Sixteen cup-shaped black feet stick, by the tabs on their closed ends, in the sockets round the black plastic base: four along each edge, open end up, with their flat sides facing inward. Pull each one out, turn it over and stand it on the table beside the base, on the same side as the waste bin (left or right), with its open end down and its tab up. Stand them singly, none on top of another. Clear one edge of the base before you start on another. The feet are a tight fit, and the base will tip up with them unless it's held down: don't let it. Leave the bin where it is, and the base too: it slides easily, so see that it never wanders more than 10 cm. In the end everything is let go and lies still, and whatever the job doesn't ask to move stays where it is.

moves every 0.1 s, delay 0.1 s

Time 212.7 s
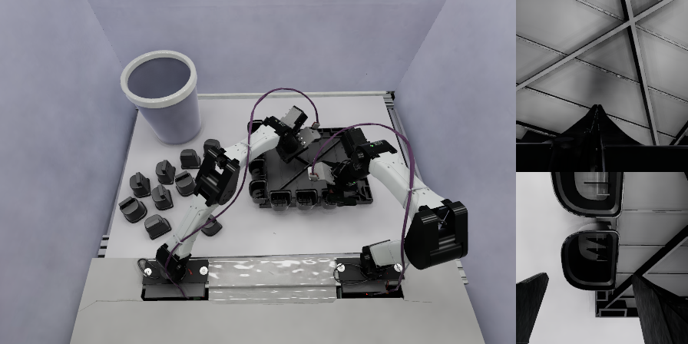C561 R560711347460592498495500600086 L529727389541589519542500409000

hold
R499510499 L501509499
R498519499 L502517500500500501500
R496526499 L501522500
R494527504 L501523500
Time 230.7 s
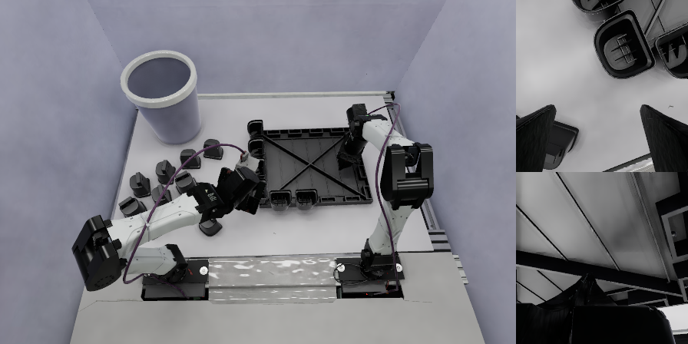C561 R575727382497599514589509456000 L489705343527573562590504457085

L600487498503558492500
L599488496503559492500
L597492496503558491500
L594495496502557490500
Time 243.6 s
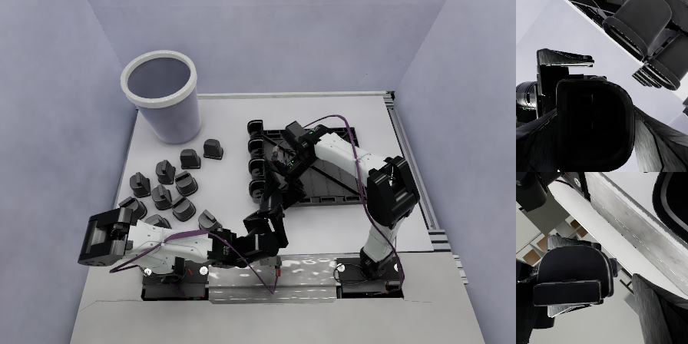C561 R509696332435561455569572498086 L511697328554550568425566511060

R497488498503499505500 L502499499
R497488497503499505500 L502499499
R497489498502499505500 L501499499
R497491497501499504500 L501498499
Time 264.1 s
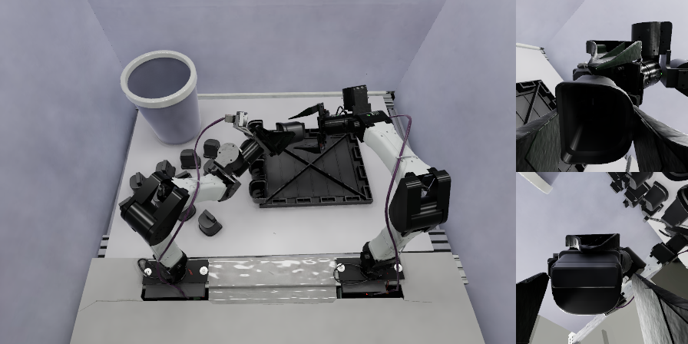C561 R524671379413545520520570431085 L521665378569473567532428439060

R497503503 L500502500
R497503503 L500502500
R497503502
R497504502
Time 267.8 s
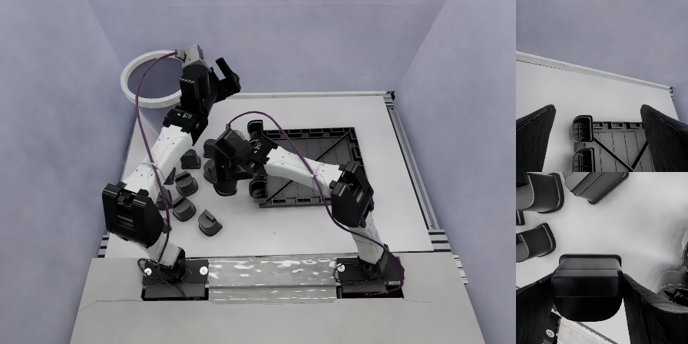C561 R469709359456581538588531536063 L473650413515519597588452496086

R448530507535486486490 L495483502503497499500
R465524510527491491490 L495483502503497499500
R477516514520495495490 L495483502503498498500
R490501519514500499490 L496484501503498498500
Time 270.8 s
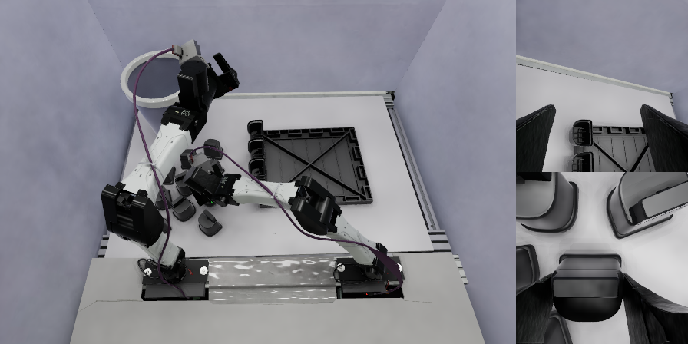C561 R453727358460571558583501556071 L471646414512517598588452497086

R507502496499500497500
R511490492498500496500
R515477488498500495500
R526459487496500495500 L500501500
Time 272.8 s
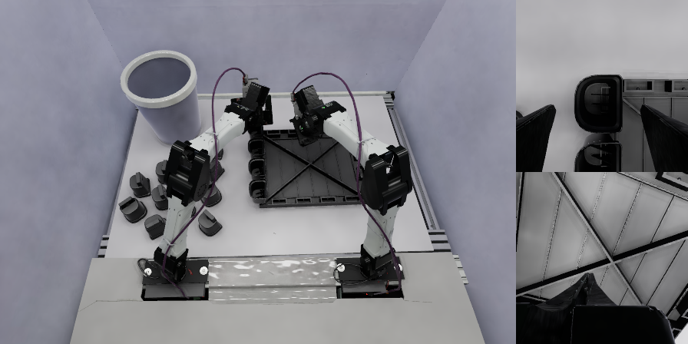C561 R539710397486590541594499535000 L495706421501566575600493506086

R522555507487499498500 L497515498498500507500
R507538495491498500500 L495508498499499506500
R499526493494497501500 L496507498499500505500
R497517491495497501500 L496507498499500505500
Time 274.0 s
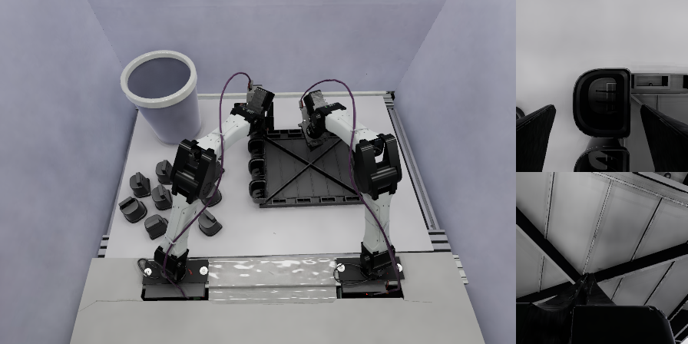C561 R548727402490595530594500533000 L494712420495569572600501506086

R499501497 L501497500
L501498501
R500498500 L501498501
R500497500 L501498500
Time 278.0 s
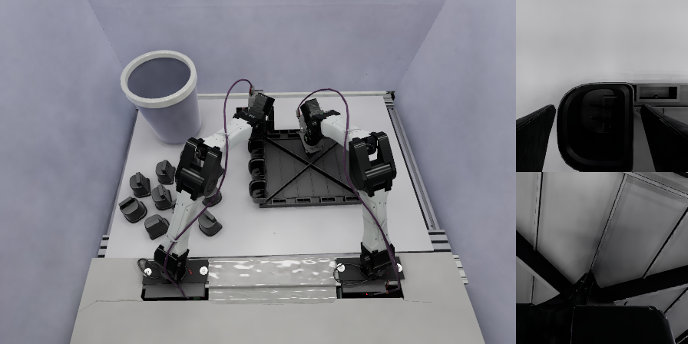C561 R547736400490596526594501535000 L495721424496569573600500506086

R525583427467502488500
R525583427467502488500 L500501499500500500460
R525583427467502488500 L500501499500500500460
R525583427467502488500 L500501499500500500460
R525583427467502488500 L500500499500500500460
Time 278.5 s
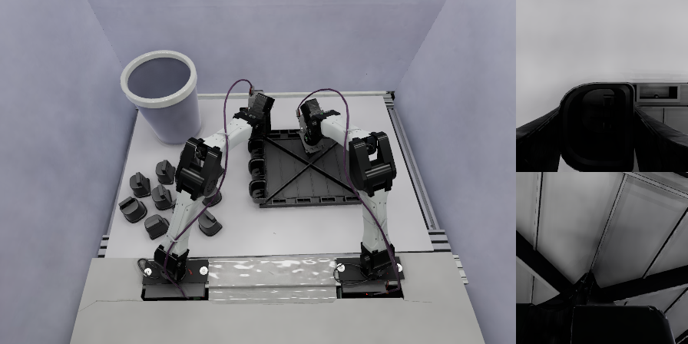C561 R547736400490596526594501535000 L495721424496569572600500506060

R525583427467502488500 L500500499500500500460
R525583427467502488500 L500500499500500500460
R525583427467502488500 L503487505504500498490
R525583427467502488500 L505474510508499496490
R525583427467502488500 L509444520517498491490
R525583427467502488500 L514413530526497486490
R525583427467502488500 L514393533530497484490
R525583427467502488500 L515374536534496481490
R525583427467502488500 L514365535535496481490
R525583427467502488500 L514355534535496481490
R525583427467502489500 L514356534535496481490
R525583427467502488500 L514356534535496481490
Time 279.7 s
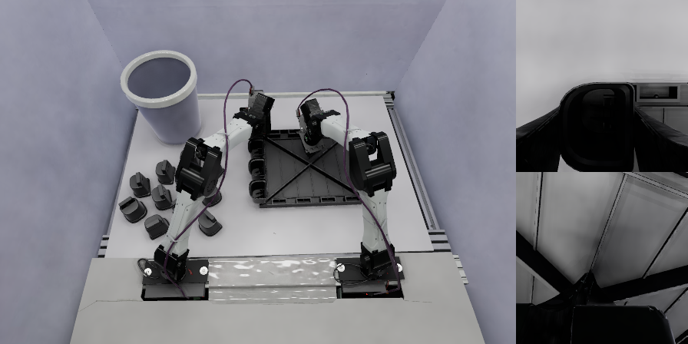C561 R547736400490596526594501535000 L495721424496569572600500505060

R525583427467502488500 L514358534535496481490
R525583427467502488500 L514359534536496480490
R525583427467502488500 L514359534536496480490
R525583427467502488500 L514360534536496480490
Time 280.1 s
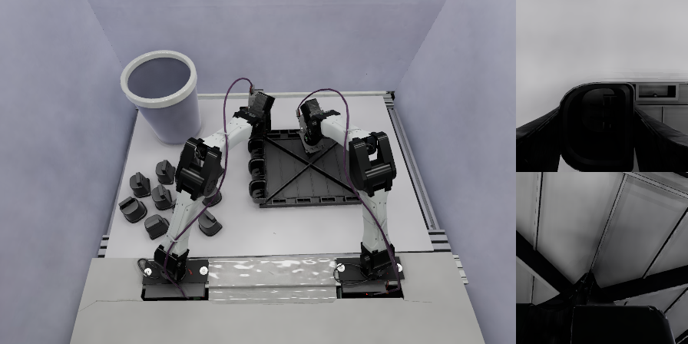C561 R547736400490596526594501535000 L495720424496569572600500505060

R525583427467502488500 L514360534536496481490
R525583427467502488500 L513363534535496481490
R525583427467502488500 L513367533535496481490
R525583427467502489500 L507407518524498486490
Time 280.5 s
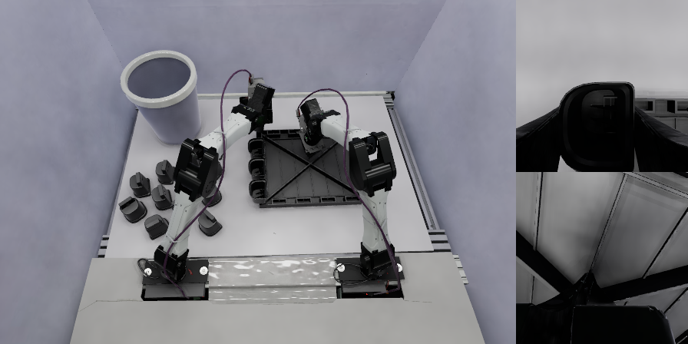C561 R547736400490596526594501535000 L498697431500553585599489507060

R525583427467502488500
R525583427467502488500 L504587499481502510490
R525583427467502488500 L509627502471504515490
R525583427467502488500 L507618500472504515490
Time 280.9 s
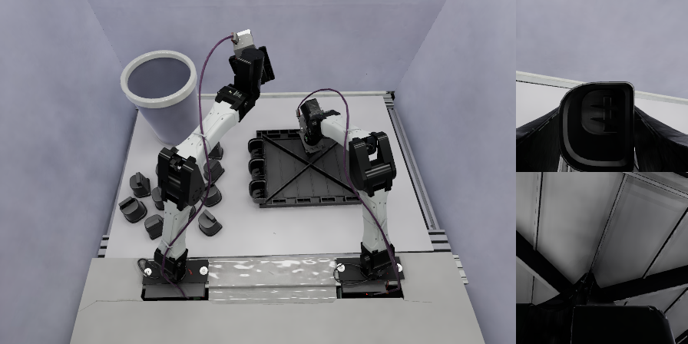C561 R547736400490596526594501535000 L497654434503519598595468503060

R525583427467502488500 L504583495479504511490
R525583427467502489500 L502540494488503506490
R525583427467502488500 L501509496496502502490
R525583427467502488500 L500496499
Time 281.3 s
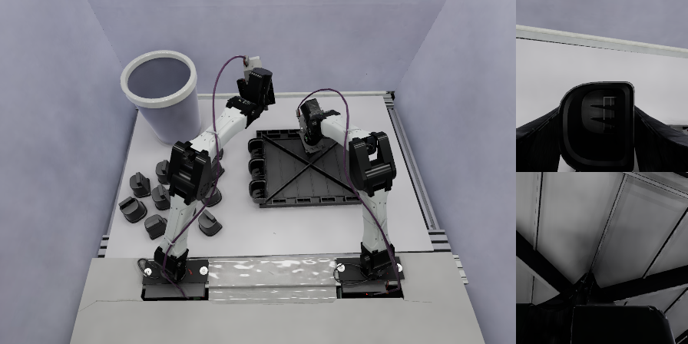C561 R547736400490596526594501535000 L499686434502543590598482506060

R525583427467502488500 L500494500
R525583427467502489500 L499494500
R525583427467502489500 L500494501
R525583427467502488500 L499494501
R525583427467502488500 L499493501
R525583427467502488500 L500494501
R525583427467502489500 L500494500
R520569442474501491500 L500494500
R514556456480501493500 L500494499500500500490
R510541469486501495500 L505488495498502493490
R506529480491502497500 L511482492497505486490
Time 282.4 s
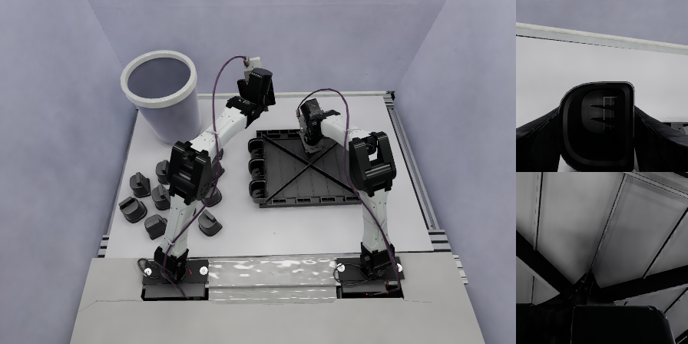C561 R547736400490596526594501535000 L499686433503544590598482506060

R504513488495501498500 L518481480493508475490
R500493497500501500500 L520480469490511466490
R495477501505502505500 L518483456486512460490
R490463504509502509500 L518489447482513458490
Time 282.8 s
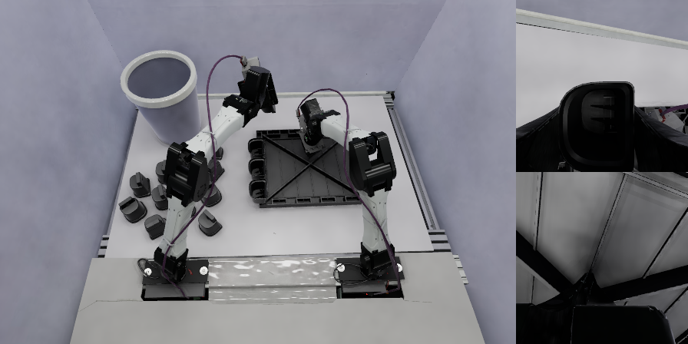C561 R547736400490596526594501535000 L504683428518548586593463501060

R483443497518502519540 L520496445480513457490
R476425489527502528540 L523501444478514457490
R471416474532502535540 L523504442475515458490
R464412469534500541540 L522501441474515459490
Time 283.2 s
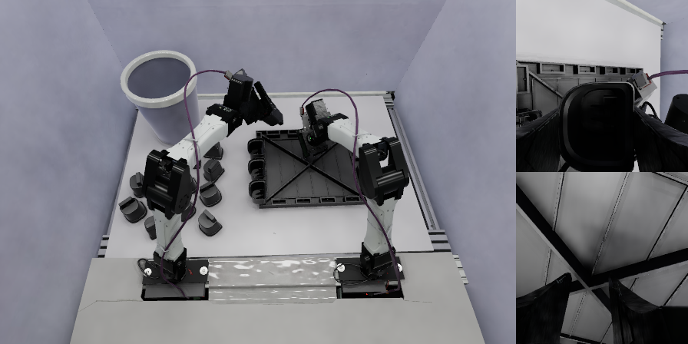C561 R545726395479591536594508534040 L507684411544553573574432504060

R461416465534498543540 L519496440473515460490
R459420461532496544530 L517493438473515460490
R458422457531494545509 L513491436472516462490
R458420454531492546500 L510490435470517463490
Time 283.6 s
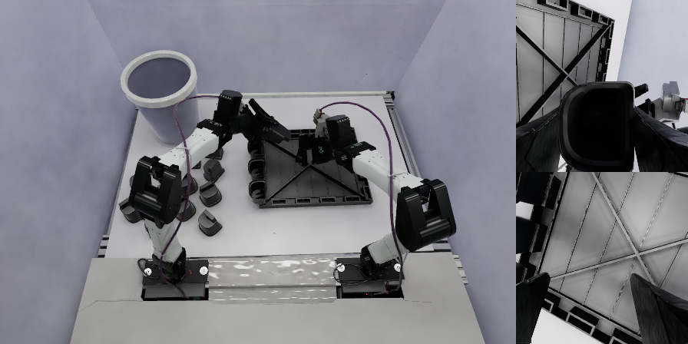C561 R539708382453569556588528539082 L510687396566551555550415517060

R459421452531490545500 L507490436469518466490
R461423451530489544500 L504490437469518468490
R465436459525489537500 L500493443473516474490
R470450466520490531500 L497495449477514480490
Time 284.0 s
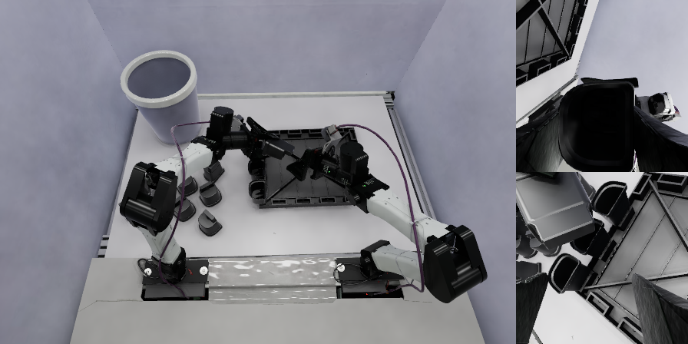C561 R527690364427526563567549557085 L512687377588538530524412541060

R479466481513493522500 L496494463485510486490
R486478489509496515500 L496494474491507490490
R492483498506498510500 L497495484495505494490
R493489501504499507500 L497498489497504496490
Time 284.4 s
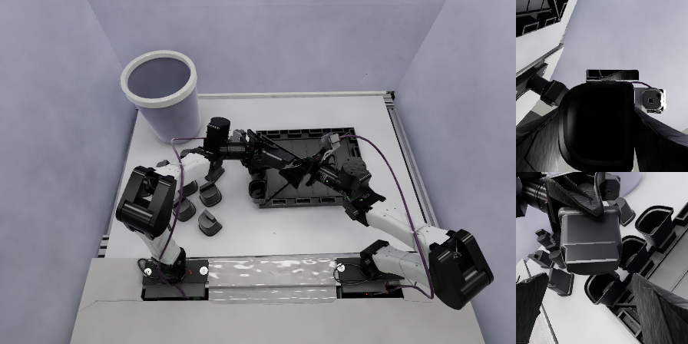C561 R520682358419506559553553567085 L512686368594530519516416552060

R491494504503500505500 L497500491497503497490
R488492506503500505500 L497501492497503498490
R486489509504500505500 L497502492497502498490
R486484513505501506500 L497503492497502498490
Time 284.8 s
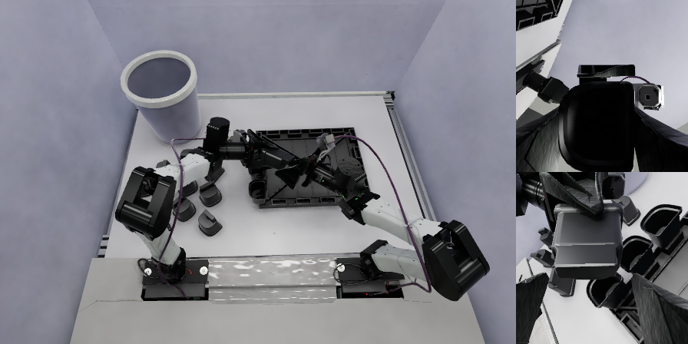C561 R516685359418507557551554567085 L512685367594529518516416553060

R488478514506502507500 L497503493498502499490
R490476512506502507500 L498502496
R494477509506503507500 L499500498
R497478506506503506500
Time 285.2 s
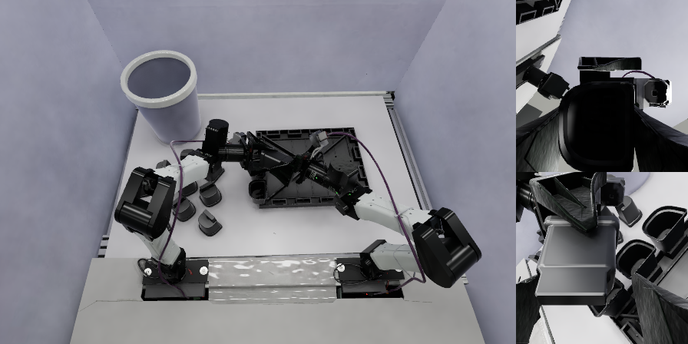C561 R513686361418507556551554567085 L512686365595528516515417554060

R499480505505502506500
R500481504505502506500
R500481504505502506500
R500482504505502506500
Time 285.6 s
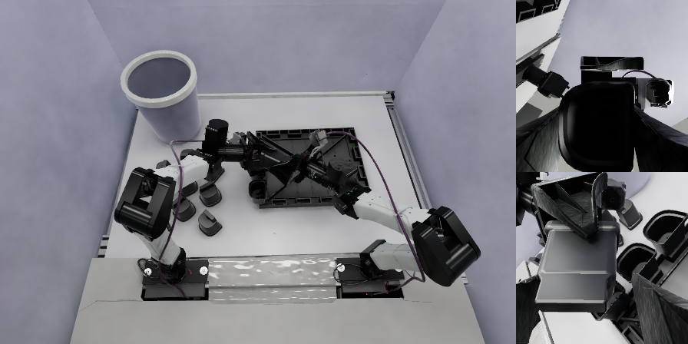C561 R512684362418506557551554567085 L512686365595527515515417554060

R500484504504502505500
R500487503503501504500
R500492501502501502500
R500496500
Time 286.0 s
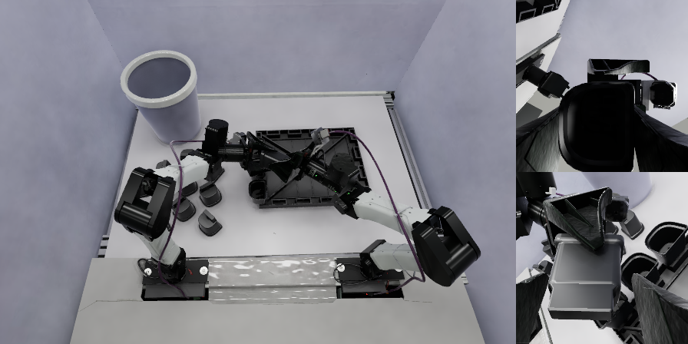C561 R512681363419501558549554568085 L512686365595528515515417554060

hold
hold
hold
hold
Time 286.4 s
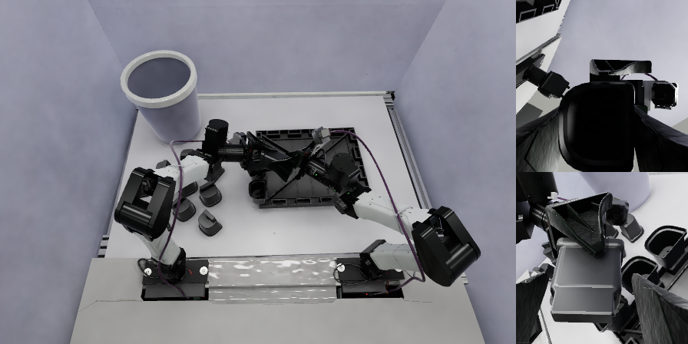C561 R512680363419500559549554568085 L512686365595528515515417554060

hold
R500501499500500500460
R500500500500500500460
R500500500500500500460
R501500499500500500460
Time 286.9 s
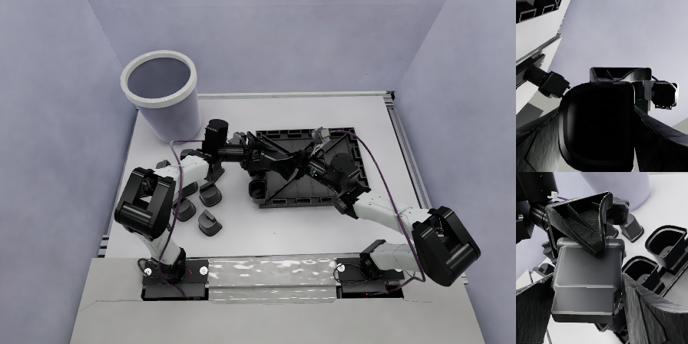C561 R512680363419500559549554568062 L512686365595528515515417554060

R501500499500500500460
R501500499500500500460
L500500501499500500526
L499501501499500500526
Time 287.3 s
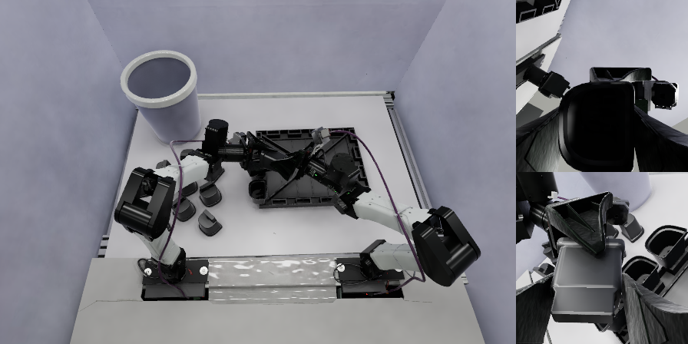C561 R512680363419500559549554568062 L512686365595528515515417554061

R502501498499499499490 L498501501499500500525
R503503497 L498502500
R508509493496499496490 L489507506500499503500
R514516489494499492490 L480513512501498505500
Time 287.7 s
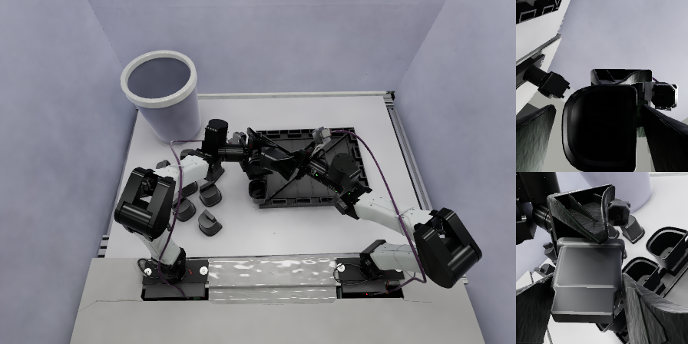C561 R512679362419499559549554569062 L511686365595528515515417554085

R510523482492497483490 L470520523507490515500
R503530477490495475490 L466523530512484524500
R489535473488492466490 L469519530518482534500
R477533469488489461490 L471511529522482541500
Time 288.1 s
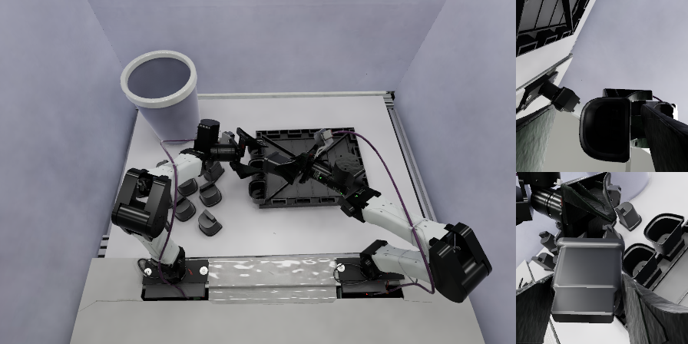C561 R515679359419507558553552567062 L504692370590536523520418553085

R470538463488487457490 L467508532523485547500
R470549462487487452490 L462511533521487551500
R472564460486487448490 L457516535517491552500
R475569457486487446490 L451519537513493552500
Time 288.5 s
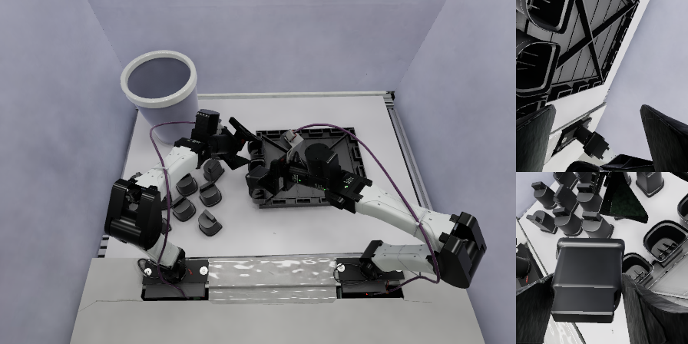C561 R500681346418540541556538574062 L494692379562561549548421538085

R478570456488487447490 L453519537508495544500
R480568455489487448490 L458521536504497536500
R484570456490486450490 L468520526501498525500
R487570457490486451490 L476516518499498516500
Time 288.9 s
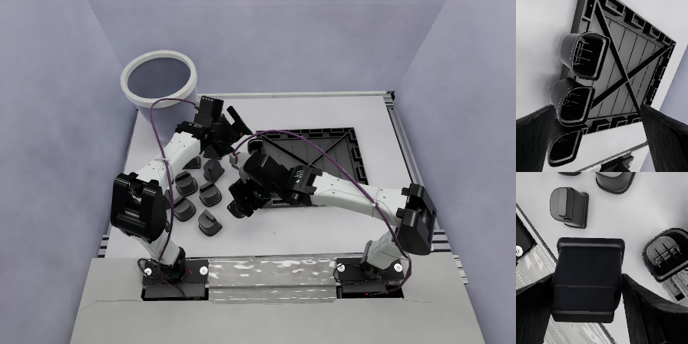C561 R485696331439575523556521580062 L484694389535574558573440532085

R488572464492487457490 L484509512499498510500
R487571471493488462490 L491505510500498506500
R498563481496492472490 L495503510500498504500
R508554490497495479490 L497503509500498503500
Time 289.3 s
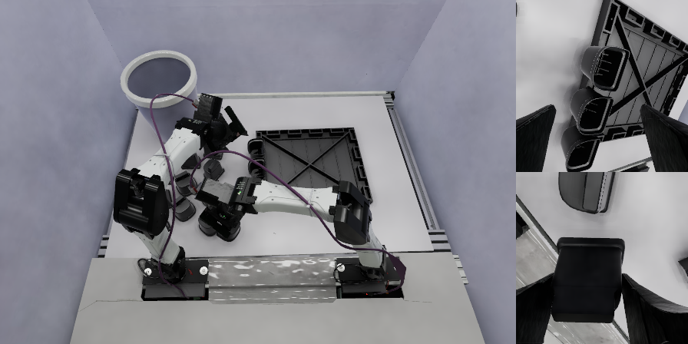C561 R472715320465593510549508587062 L479696390529577557578446533085

R519537496498497485490 L497503509500498503500
R518524500499498489490 L497503509500498503500
R517519500500498491490 L498503508
R517519500499499491490 L498502505
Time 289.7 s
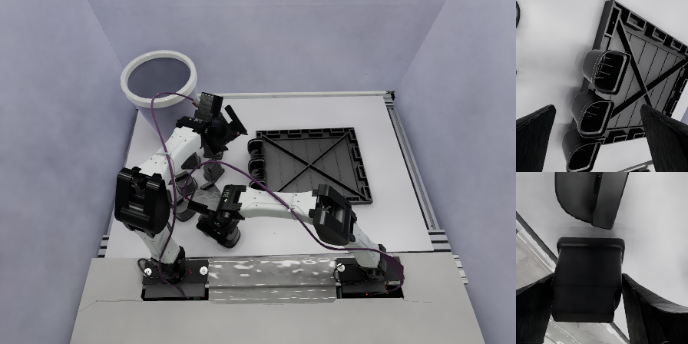C561 R472723318473596508547506588062 L479697392527577558578448534085

R517519500499499491490 L499501502
R516518500499499491490
R516518500499499491490
R516518500499499491490
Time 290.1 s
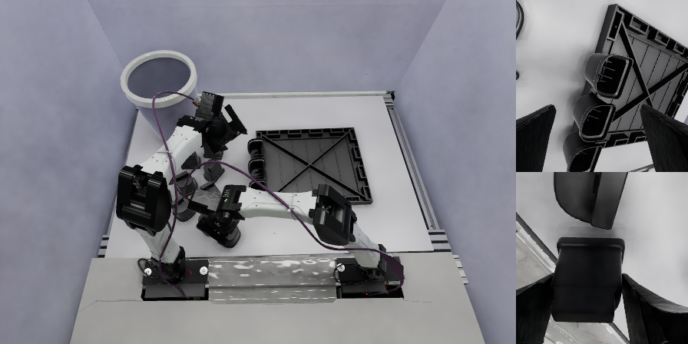C561 R472723318473596509547505588062 L478697393525578558579449534085

R516518500499499491490
R514515500499499492490
R510509500499500495490
R505502500
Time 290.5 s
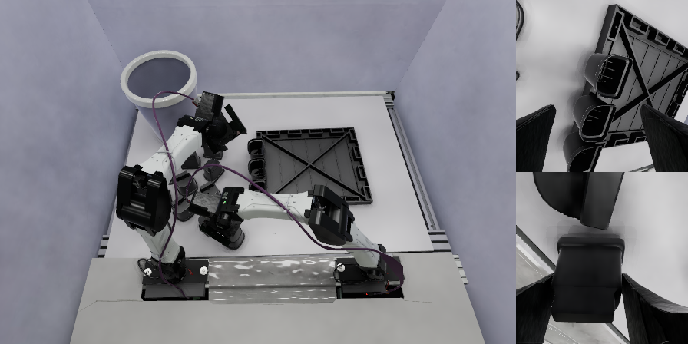C561 R476727318480598508546503589062 L478697393525578558579449534085

R501498500
R499496500
R498496500
R498496500
R498496500
R498496501
R498496500
R498496500
R498496500
R498496500
R498496501
R498496500
R498496501
R498496500
R498497500
R498499500
R498501500
R498500501501500501519
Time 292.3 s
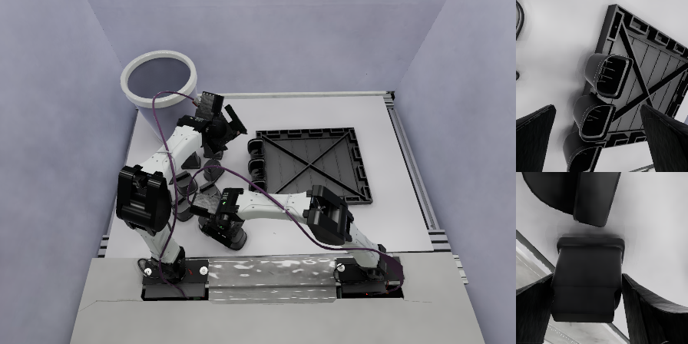C561 R477728317482598507546502589062 L478697393525578558579449534085

R499499500500500501519
R501497500500500500518 L500500499
R504494500500500499500 L499501499500501501500
R506479498 L498505497497503506500
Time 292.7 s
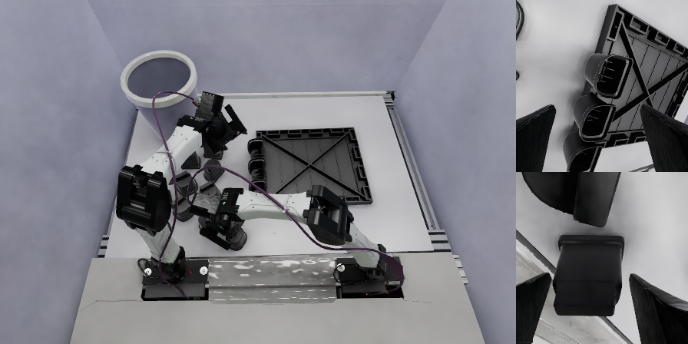C561 R477728317482598507546502589080 L478697393525578558579449534085

R507465498500499498500 L496509495495505511500
R511452504501500503500 L502516497492511521500
R515445511503501507500 L506525498489515530500
R541462521504505507500 L522533500488520536500
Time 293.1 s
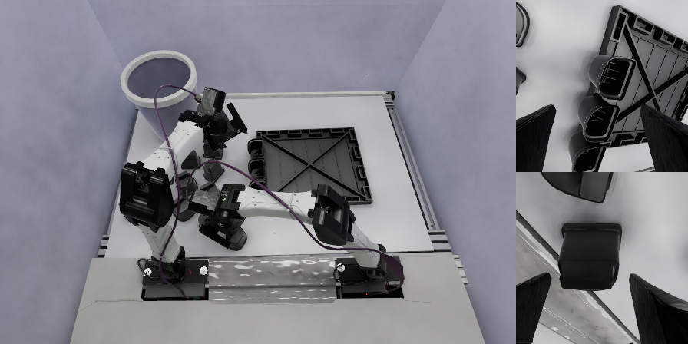C561 R478720317481598507546502589080 L479697395521581555584457532085

R562482530504509504500 L531538499487523539500
R577506541505514502460 L531538498489521534500
R573515550506517503460 L526534499491517529500
R565517555508518506460 L510525496494510521500
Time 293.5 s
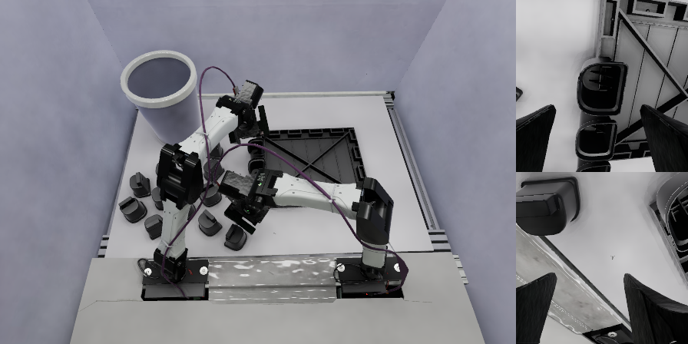C561 R495711323478597511554502584069 L492705399510588546597482515085

R561514558509518507460 L500516496496506515500
R557512563510518508463 L490509495497502510500
R556512565511517508481 L490504496498501508500
R555513568510517507500 L492504497499500506500
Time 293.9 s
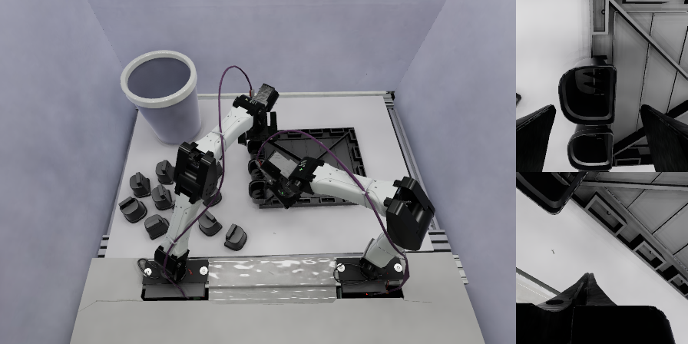C561 R522715342478595523574501567000 L498710399502591541600495505085

R554513568510516507500 L492506496499500506500
R549514569509514507500 L492507496498500505500
R545515568509513507500 L492508496498500505500
R531522553506508505500 L493507496498500505500
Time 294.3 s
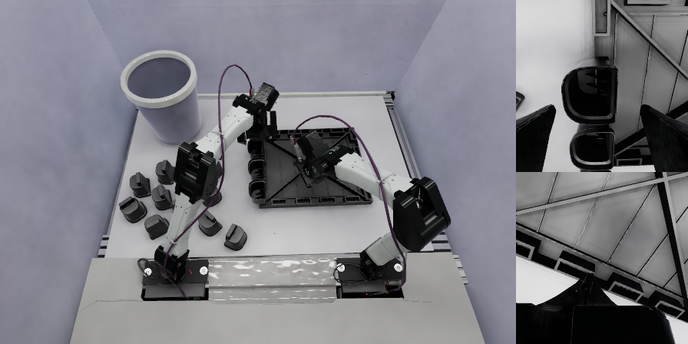C561 R542717363481591537588499547000 L498710399501591542600496505085

R518533538503504503500 L495507496498500504500
R504536519499499501500 L496507497498500503500
R497532507497496501500 L498504498
R495522503498496501500 L499502499
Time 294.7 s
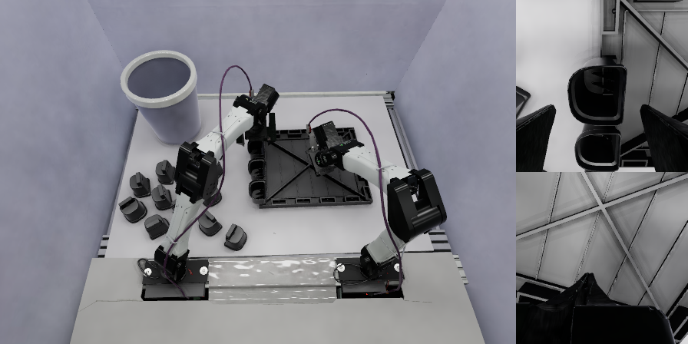C561 R550722375484589543592499538000 L496711399498591541600500506085

R494517502499496501500
R495516501499497501500
R496516500498497501500
R497516499498497501500
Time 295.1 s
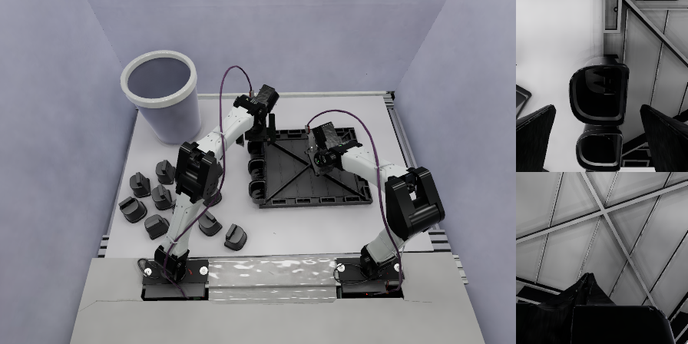C561 R549723375483589543592499539000 L496711398497592540600501505085

R497516499497497501500
R497514499497498500500
R498509499
R499503500
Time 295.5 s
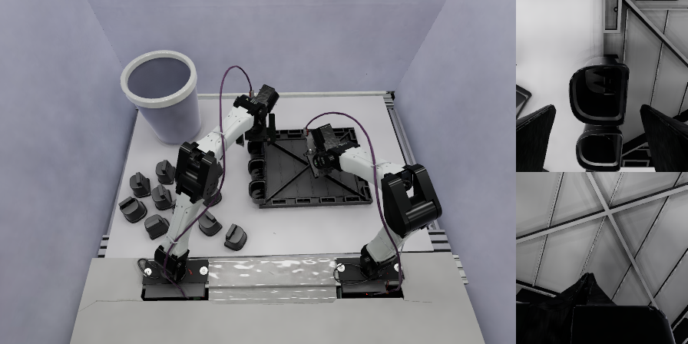C561 R549727375482590540591500541000 L496711398497592540600501505085

hold
hold
hold
hold
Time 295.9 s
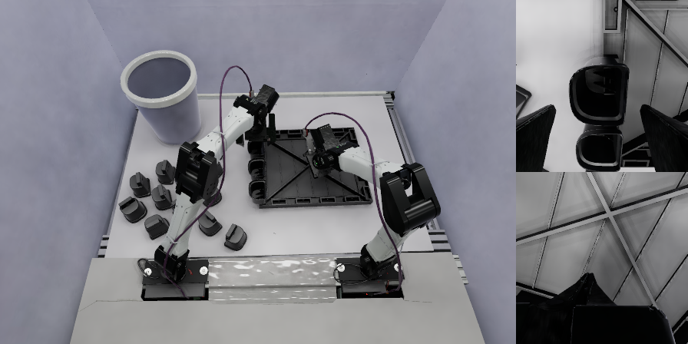C561 R549727375481590540591500541000 L496711398497592540600501505085

R498509499 L501504500
R496518499 L500508501
R496523500 L500513501
R497524501 L500516502
R497519500 L502516504
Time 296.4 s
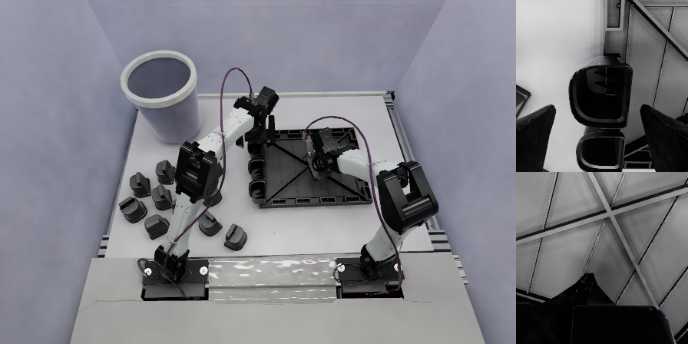C561 R549731375481590540591500541000 L495713398496592539600502505085

R498515499500500500500 L503515506503500498500
R500513495498500499500 L504513507503500498500
R501514491495500498500 L503512507503500498500
R503516487493501497500 L503507507503500497500
